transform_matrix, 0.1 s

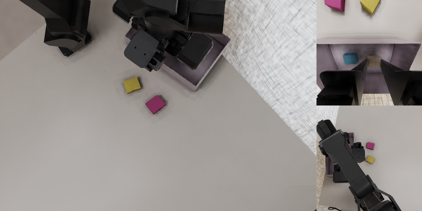R 112 148 31, -3 7 -100, -95 -32 0, 25. Camera 345 -28 1002, -13 9 -99, 57 82 0
matrix: 0.323 -0.946 -0.028 0.112 -0.943 -0.324 0.070 0.148 -0.076 0.004 -0.997 0.031; gripper: 0.025

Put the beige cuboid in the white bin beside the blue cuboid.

matrix: 0.318 -0.948 -0.028 0.111 -0.945 -0.320 0.070 0.148 -0.075 0.004 -0.997 0.022; gripper: 0.015
